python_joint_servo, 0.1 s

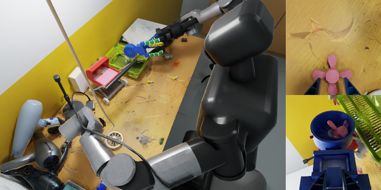R joints 88 -126 -54 -84 -44 -50 60, 481 -308 211, 65 70 -28, -36 -3 -93, 18. L joints -66 61 -58 -72 -84 -61 -56, 509 232 62, 25 -34 -91, -80 -59 0, 28. Camera 118 469 866, 27 -53 -81, -89 -45 0
right.servo_j([1.529, -2.197, -0.938, -1.474, -0.761, -0.881, 1.050])
right.gripper.move(0.018)
left.servo_j([-1.144, 1.066, -1.009, -1.249, -1.458, -1.073, -0.978])
left.gripper.move(0.028)

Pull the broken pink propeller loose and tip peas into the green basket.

right.servo_j([1.418, -2.177, -0.916, -1.453, -0.579, -0.852, 1.120])
right.gripper.move(0.000)
